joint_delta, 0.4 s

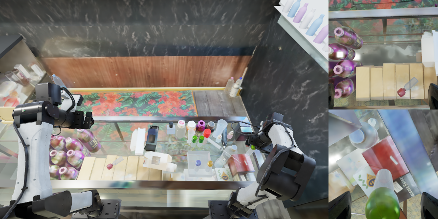R joints -30 92 64 -52 0 0, 271 -468 78, 15 -9 -99, -50 -87 0, 67. L joints 12 76 99 -84 5 12, 275 352 309, 49 1 -87, -2 -100 -2, 98. Camera -106 -11 859, 63 2 -78, 1 -100 -1

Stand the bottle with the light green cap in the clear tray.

R500500500500499500437
